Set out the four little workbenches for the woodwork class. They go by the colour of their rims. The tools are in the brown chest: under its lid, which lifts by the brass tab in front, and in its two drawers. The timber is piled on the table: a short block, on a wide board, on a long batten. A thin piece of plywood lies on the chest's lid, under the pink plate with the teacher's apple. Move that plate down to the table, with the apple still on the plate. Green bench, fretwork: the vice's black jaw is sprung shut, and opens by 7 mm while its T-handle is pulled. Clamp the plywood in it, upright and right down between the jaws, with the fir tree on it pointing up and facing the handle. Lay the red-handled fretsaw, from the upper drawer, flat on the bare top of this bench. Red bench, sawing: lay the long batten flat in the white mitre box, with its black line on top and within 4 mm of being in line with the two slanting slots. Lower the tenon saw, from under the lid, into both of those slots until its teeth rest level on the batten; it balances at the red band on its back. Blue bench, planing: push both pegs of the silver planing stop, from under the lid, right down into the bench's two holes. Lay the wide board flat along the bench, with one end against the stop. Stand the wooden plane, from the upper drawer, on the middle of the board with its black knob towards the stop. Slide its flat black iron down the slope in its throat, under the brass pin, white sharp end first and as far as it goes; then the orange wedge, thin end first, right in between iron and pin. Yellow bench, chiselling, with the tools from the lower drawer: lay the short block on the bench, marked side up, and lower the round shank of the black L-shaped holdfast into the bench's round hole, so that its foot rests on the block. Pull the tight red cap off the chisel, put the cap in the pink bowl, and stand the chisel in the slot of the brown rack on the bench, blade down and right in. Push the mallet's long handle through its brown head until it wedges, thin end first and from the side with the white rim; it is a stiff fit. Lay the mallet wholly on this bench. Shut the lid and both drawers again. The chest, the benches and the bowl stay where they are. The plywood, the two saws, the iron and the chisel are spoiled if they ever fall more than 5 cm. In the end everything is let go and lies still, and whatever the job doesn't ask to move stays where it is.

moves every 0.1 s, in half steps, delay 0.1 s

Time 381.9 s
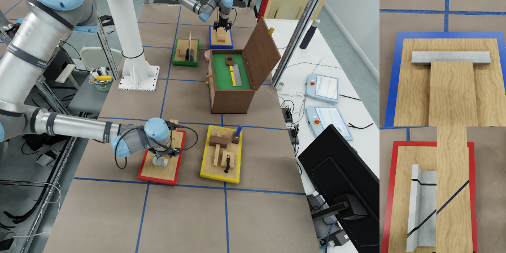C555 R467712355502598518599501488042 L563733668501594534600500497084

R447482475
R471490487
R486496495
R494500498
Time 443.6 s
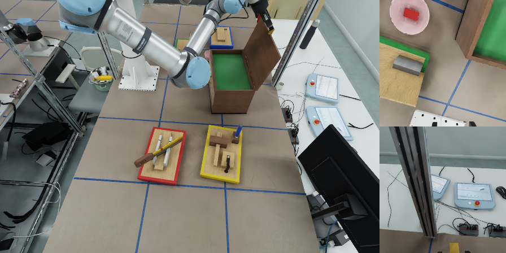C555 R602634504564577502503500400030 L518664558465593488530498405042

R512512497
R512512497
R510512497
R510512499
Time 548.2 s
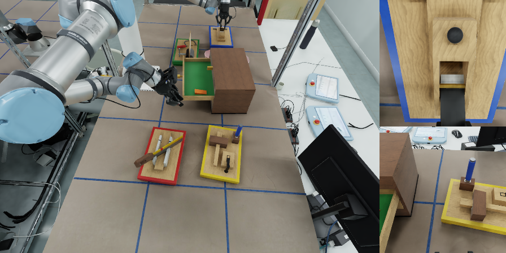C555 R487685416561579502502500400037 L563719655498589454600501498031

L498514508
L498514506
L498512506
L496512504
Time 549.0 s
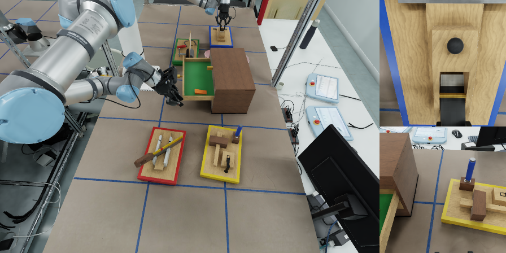C555 R487685416561579502502500400037 L563721657498589454600501498031

L498510504
L498508502
L498508502
L496508502
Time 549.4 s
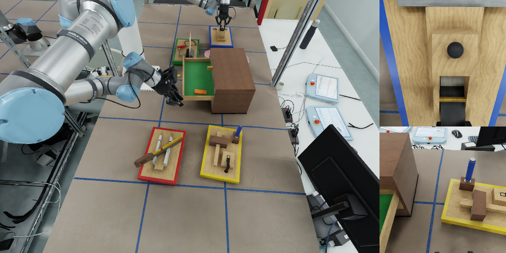C555 R487685416561579502502500400037 L563722657498589454600501498031

L496508502
L498508502
L498508502
L498508502
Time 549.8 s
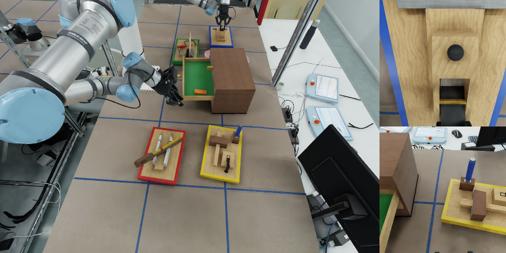C555 R487685416561579502502500400037 L563723658498589454600501498031

L498506500
L498504498
L498504498
L498504498
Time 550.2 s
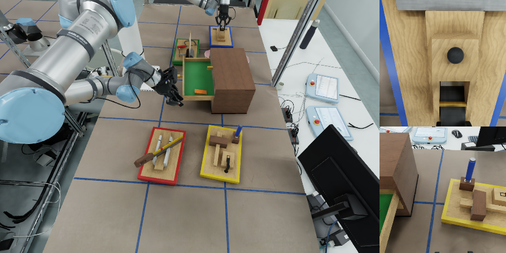C555 R487685416561579502502500400037 L563723658498589454600501498031

L498502498
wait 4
L500500500500500500517
L500500500500500500517
L500500500500500500517
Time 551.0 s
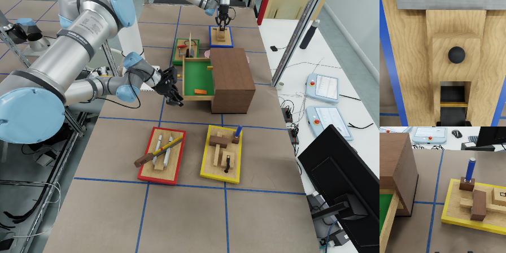C555 R487685416561579502502500400037 L563724658498589454600501498031

L500500500500500500517
L500500500500500500514
hold
hold
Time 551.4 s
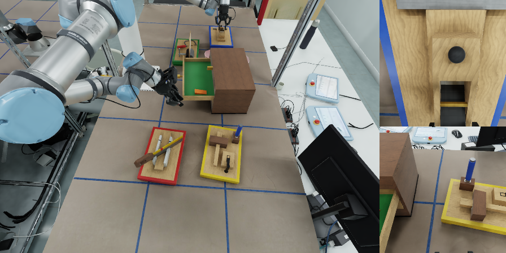C555 R487685416561579502502500400037 L563724658498589454600501498048

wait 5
L500492504
L500484508
L499474514
L501464520
L501468518
L501464518
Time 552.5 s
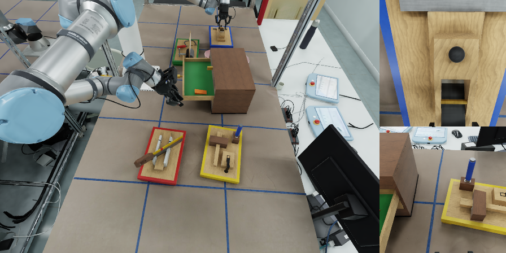C555 R487685416561579502502500400037 L563721659498589454600501497048

L501462516
L501470514
L501464510
L500462508
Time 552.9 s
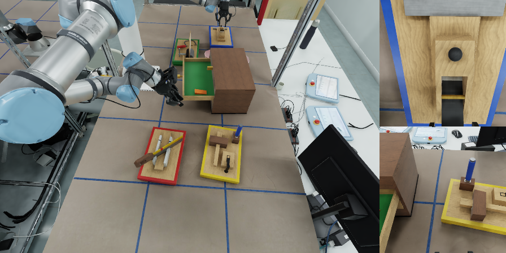C555 R487685416561579502502500400037 L563717661498589454600501497048

L502468506
L502466504
L502466504
L500474504
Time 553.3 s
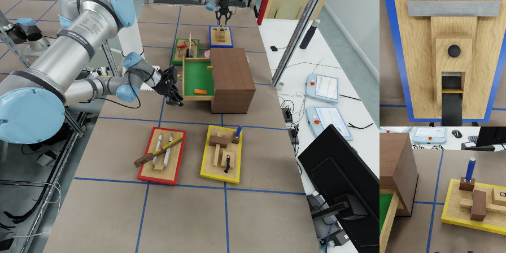C555 R487685416561579502502500400037 L563714661498589454600501497048

L500480504
L500488504
L500492502
L500496502
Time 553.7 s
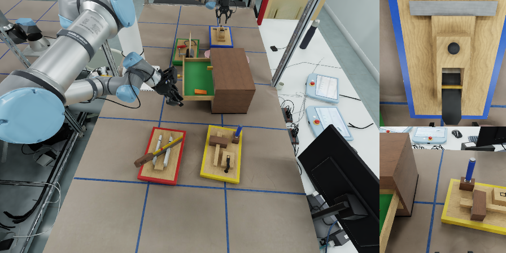C555 R487685416561579502502500400037 L563711661498589454600501497048

L502496502
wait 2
L504498494
L510500467502506498500
L520498429506510494500
L530496378512518491500
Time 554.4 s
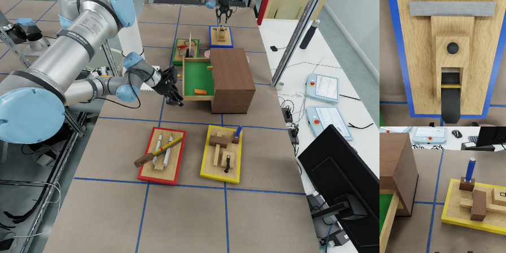C555 R487685416561579502502500400037 L563710661498589454600501497048

L533496326515526489500
L530490278519534485500
L520484237523542483500
L511486285519534487500
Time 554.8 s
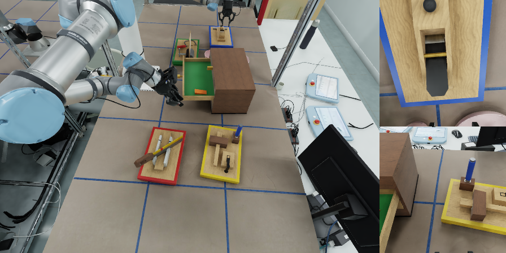C555 R487685416561579502502500400037 L567710643498591459599497488048

L492480264521538485500
L471472245523544485500
L469476295517536487500
L446464269521542485500
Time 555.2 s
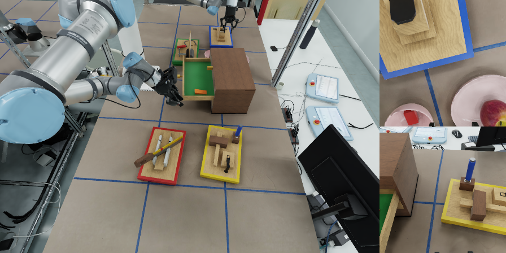C555 R487685416561579502502500400037 L568707614498595468596492471048

L421452256523548485500
L430460303519540487500
L405446289521546487500
L381434288523552485500
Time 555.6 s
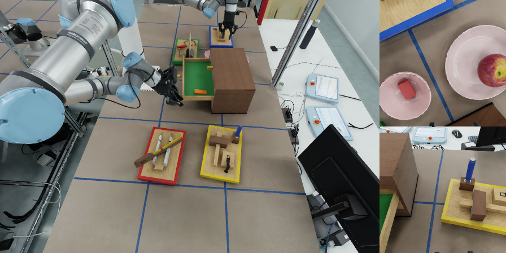C555 R487685416561579502502500400037 L561702588499597477588490454048

L399444331517542489500
L379430328519548487500
L363420337521550487500
L347408342523554487500
